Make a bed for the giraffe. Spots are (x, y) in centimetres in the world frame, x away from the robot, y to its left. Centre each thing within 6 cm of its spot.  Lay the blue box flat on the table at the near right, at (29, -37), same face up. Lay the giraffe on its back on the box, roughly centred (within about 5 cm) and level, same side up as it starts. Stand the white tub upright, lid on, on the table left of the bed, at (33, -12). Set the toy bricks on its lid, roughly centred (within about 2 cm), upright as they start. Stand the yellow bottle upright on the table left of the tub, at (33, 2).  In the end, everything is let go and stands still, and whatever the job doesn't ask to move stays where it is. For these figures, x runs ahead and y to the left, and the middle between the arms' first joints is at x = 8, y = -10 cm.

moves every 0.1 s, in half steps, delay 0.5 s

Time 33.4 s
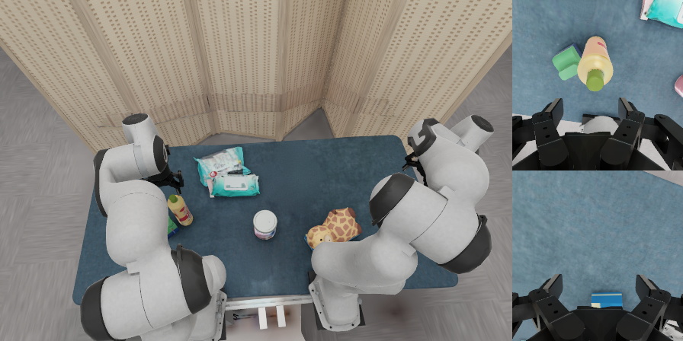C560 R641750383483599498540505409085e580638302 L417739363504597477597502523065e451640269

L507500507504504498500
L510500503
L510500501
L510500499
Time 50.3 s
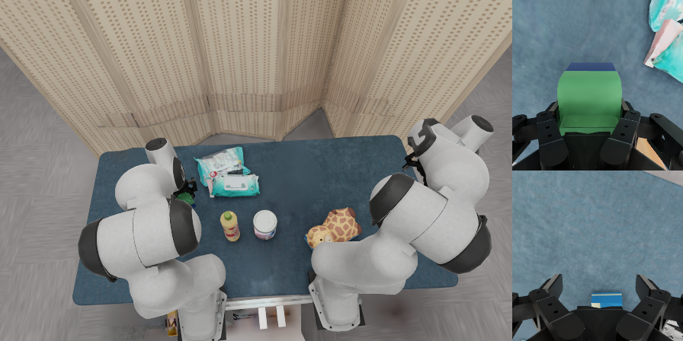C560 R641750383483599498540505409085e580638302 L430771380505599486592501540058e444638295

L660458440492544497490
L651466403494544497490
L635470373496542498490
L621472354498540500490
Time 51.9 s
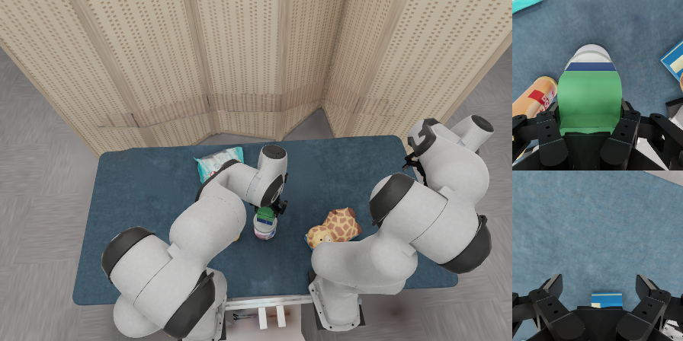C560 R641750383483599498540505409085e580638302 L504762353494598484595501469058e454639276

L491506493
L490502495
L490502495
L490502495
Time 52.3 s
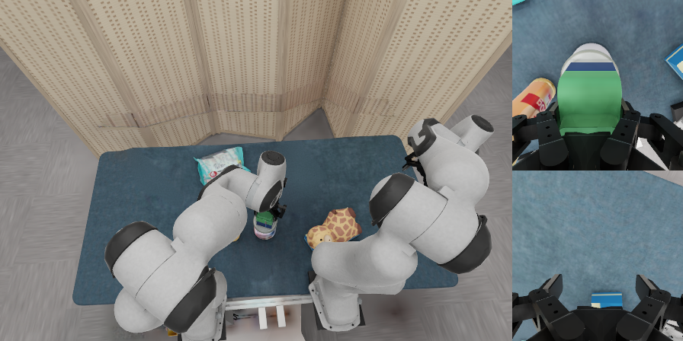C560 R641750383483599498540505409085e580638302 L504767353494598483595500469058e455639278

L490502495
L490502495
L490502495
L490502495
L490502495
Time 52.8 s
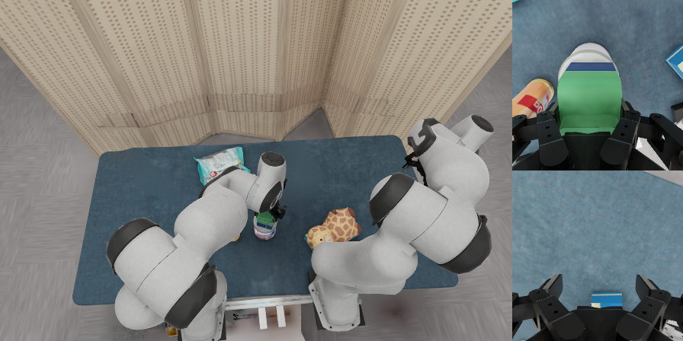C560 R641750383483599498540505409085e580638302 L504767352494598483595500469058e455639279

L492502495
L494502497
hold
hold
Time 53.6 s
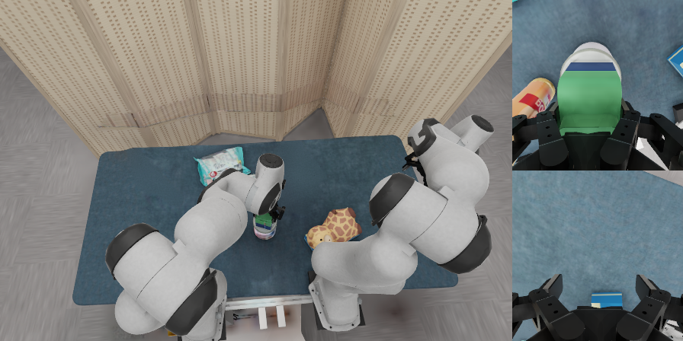C560 R641750383483599498540505409085e580638302 L503767352495599484595500469058e455639277

L500500498498500500527
L500500500498500500526
L506496505500500500516
L511492507500500498507
L511492507
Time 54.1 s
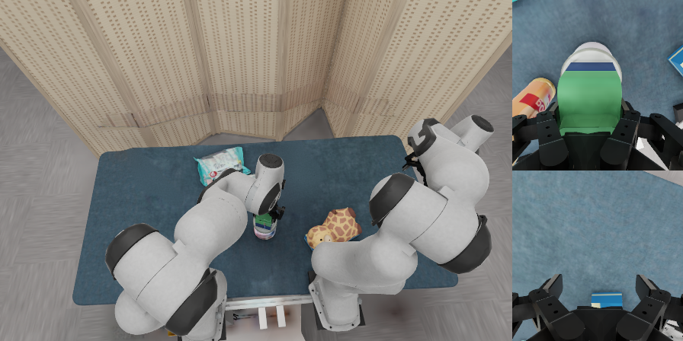C560 R641750383483599498540505409085e580638302 L503768352495599484595500469059e455639277

L511492507
L509494507
L506496503
hold
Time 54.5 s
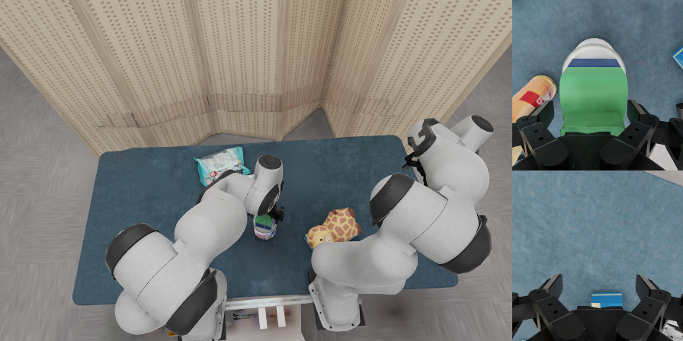C560 R641750383483599498540505409085e580638302 L502769351494598483595501469085e455639277

hold
hold
L498472498
L498442498
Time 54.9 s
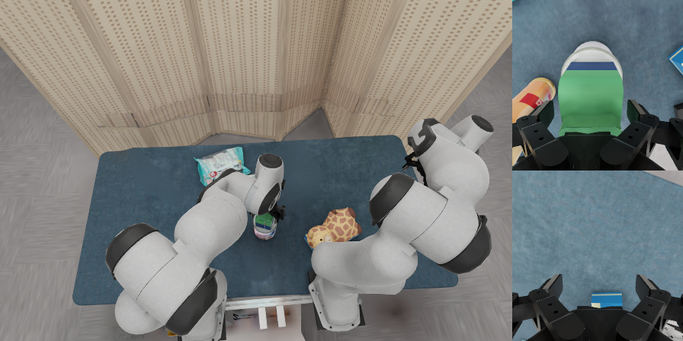C560 R641750383483599498540505409085e580638302 L503768352495599484595500469085e455639277

L498400500
L498366498
L496364496
L497376492
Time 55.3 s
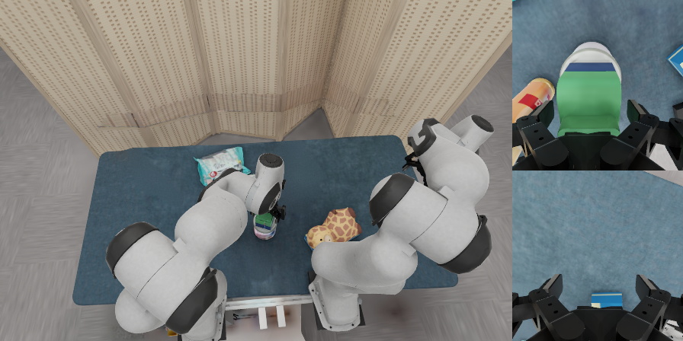C560 R641750383483599498540505409085e580638302 L503768352495598483595500469085e455639276

L495418488
L495456486
L495482486
L497496486
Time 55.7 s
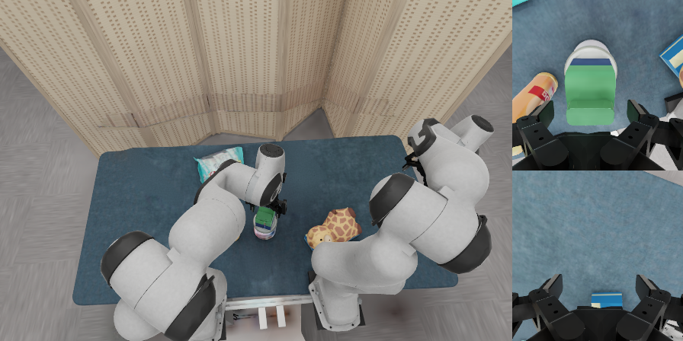C560 R641750383483599498540505409085e580638302 L504751354495598482595499470085e454640270

L497498486
L497498488
L497498492
L495498494
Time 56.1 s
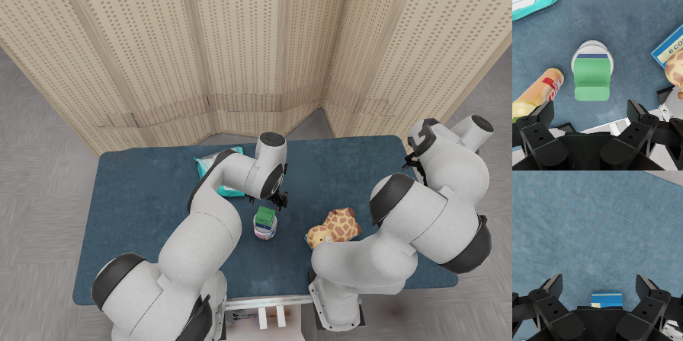C560 R641750383483599498540505409085e580638302 L503744354495599484595500469085e453641264

L494500495
L496500498
hold
hold
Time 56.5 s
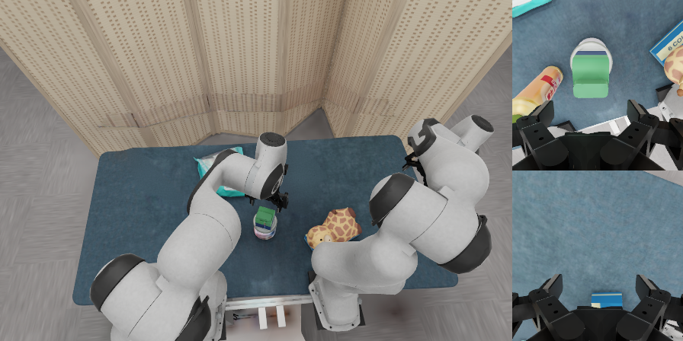C560 R641750383483599498540505409085e580638302 L504743352495598483595499469085e452641264

hold
hold
hold
hold
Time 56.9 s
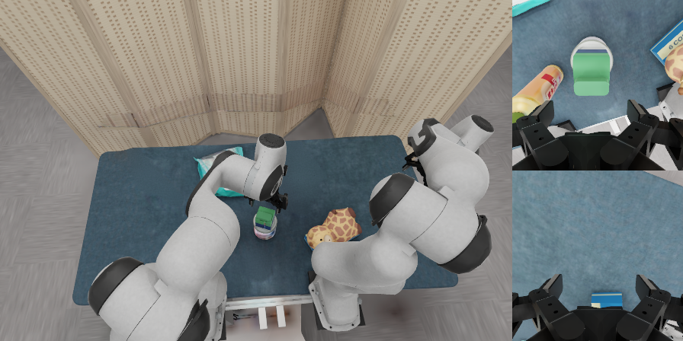C560 R641750383483599498540505409085e580638302 L503743352495598483595500469085e452641263

hold
hold
hold
hold
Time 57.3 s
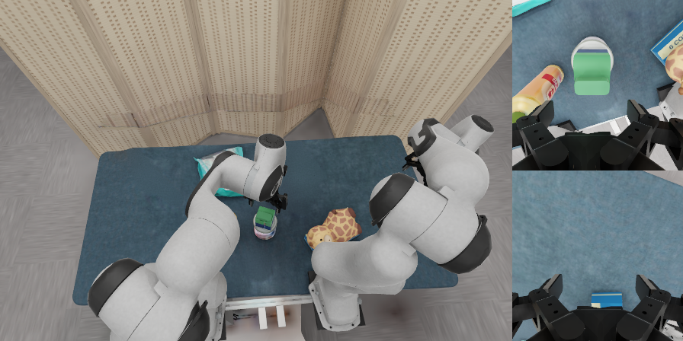C560 R641750383483599498540505409085e580638302 L503743352495598483595500469085e452642262

hold
hold
hold
hold
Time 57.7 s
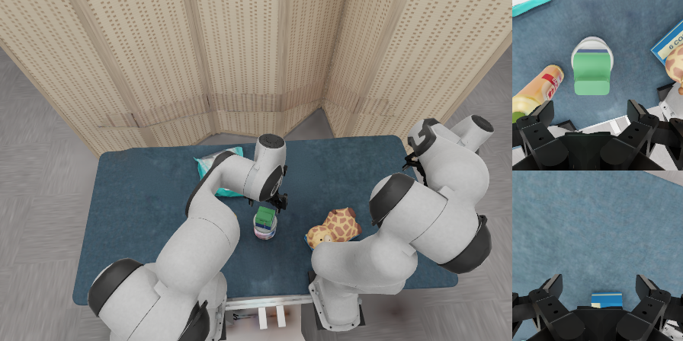C560 R641750383483599498540505409085e580638302 L503743352495598483595500469085e452642262

hold
hold
hold
hold
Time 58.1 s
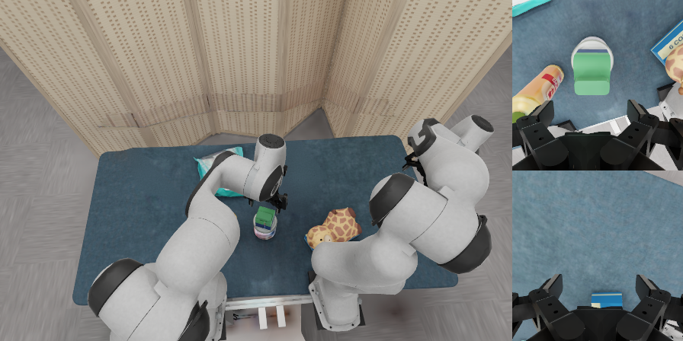C560 R641750383483599498540505409085e580638302 L503743352495598483595500469085e452642262

done
